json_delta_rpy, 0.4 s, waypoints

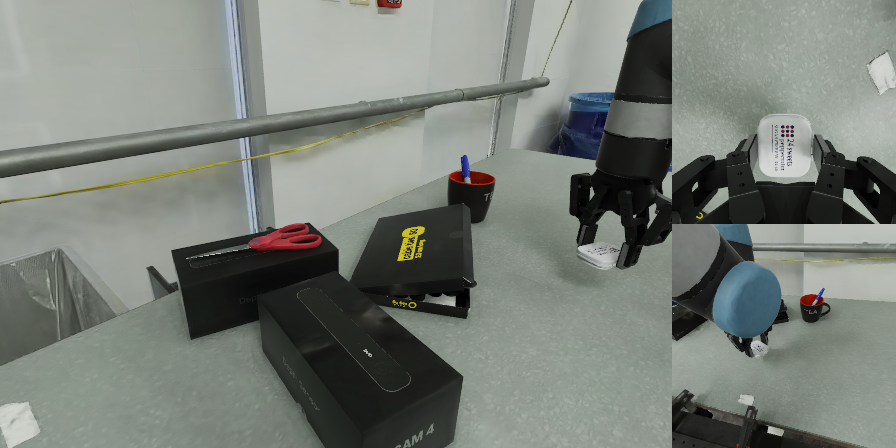R 395 -53 69, 0 0 -100, -89 46 0, 48. Camera 345 553 322, 61 -68 -41, -75 -67 -1

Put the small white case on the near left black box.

{"arm": {"position": {"x": 85.1, "y": 128.2, "z": 38.5}, "rotation": {"roll": 0.0, "pitch": 0.2, "yaw": 4.7}, "grip": 0.10}}
